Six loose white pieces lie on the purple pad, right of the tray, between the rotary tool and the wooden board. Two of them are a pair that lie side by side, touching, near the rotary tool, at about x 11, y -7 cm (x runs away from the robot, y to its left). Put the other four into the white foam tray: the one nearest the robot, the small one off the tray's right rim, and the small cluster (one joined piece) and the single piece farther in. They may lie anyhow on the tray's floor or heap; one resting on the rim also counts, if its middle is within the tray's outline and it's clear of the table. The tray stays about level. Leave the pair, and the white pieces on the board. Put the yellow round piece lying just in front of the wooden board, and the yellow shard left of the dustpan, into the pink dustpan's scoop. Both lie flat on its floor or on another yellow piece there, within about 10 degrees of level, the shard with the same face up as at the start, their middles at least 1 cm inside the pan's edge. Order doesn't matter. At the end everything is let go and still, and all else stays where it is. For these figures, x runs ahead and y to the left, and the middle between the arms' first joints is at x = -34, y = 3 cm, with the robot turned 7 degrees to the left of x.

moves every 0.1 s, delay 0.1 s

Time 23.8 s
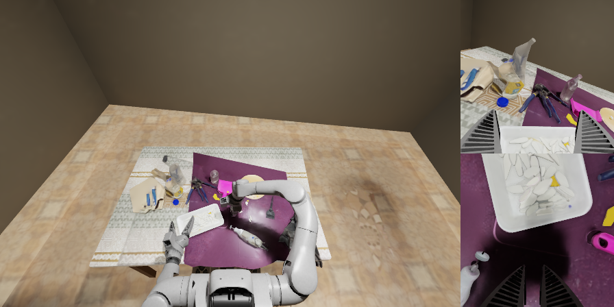C550 R513815379493600500483499599023e580691344 L439778354497536593594468515119e459736191

R520506506500491498500
R520507505500492497500
R513502507500494498500
R510502506500495499500
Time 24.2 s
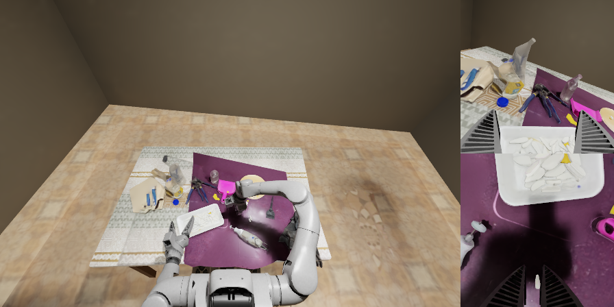C550 R521817382497600500471499596023e584691343 L439778354497536593594468515119e459736191

R508504505500496499500
R507504504500497499500
R506503503500497499500
R504503501
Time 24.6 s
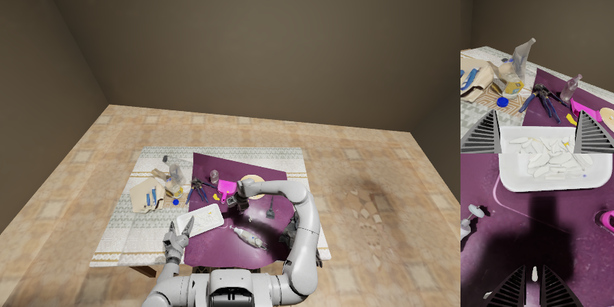C550 R525819384498600500466500594023e584691343 L439778354497536593594468515119e459736191

R503503501500498499500
R504503501
R504502501500498500500
R504502501
